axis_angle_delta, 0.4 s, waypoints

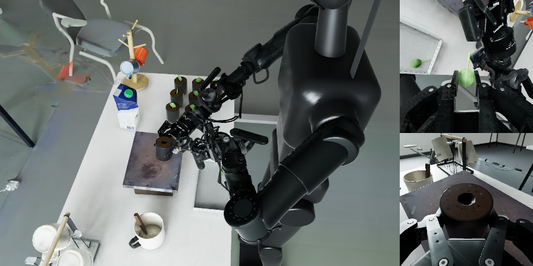R 461 1 128, 57 76 -31, 80 -59 1, 63. L 292 -3 197, 25 -67 -70, 41 -57 71, 27. Camera 240 753 1057, 8 -67 -73, -99 -12 0

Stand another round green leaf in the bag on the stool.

right position: 0.0 0.0 0.0; gripper: 5.3
left position: 4.6 0.0 3.2; rotation: -0.37 0.50 0.78 42.8; gripper: 2.5
